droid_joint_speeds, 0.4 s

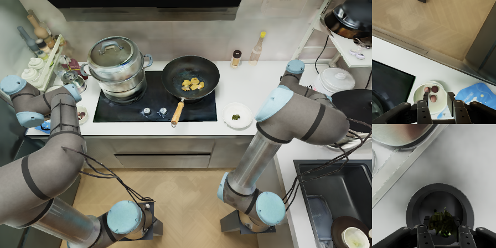R joints 57 -66 102 -133 -101 -74, 567 -549 85, 0 -22 -98, -64 75 -17, 40. L joints 117 -77 99 -123 -96 7, 491 649 194, 21 0 -98, -33 94 -7, 34. Camera -97 48 1067, 50 -2 -87, -5 -100 0

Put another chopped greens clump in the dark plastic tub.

[-0.04, 0.05, 0.05, -0.10, 0.01, -0.04, 0.55, 0.00, 0.00, 0.00, 0.00, 0.00, 0.00, 0.61]
